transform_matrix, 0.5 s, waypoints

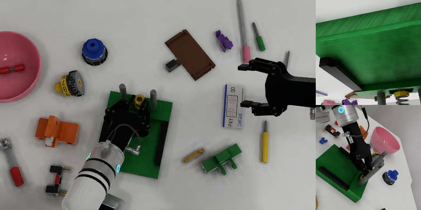R 393 -173 175, 35 77 -53, 80 4 60, 62. L 414 21 64, 78 -39 -48, 46 89 2, 19. Camera 102 9 1035, 30 -3 -95, -9 -100 0
right matrix: -0.485 0.800 0.355 0.393 0.635 0.043 0.771 -0.173 0.601 0.599 -0.529 0.175; gripper: 0.062
left matrix: -0.422 0.457 0.783 0.414 0.236 0.889 -0.392 0.021 -0.875 0.019 -0.483 0.064; gripper: 0.019

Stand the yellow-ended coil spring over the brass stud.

right matrix: -0.484 0.799 0.356 0.393 0.635 0.042 0.771 -0.173 0.601 0.599 -0.528 0.175
left matrix: -0.430 0.459 0.778 0.411 0.236 0.888 -0.394 0.022 -0.872 0.015 -0.490 0.050; gripper: 0.000
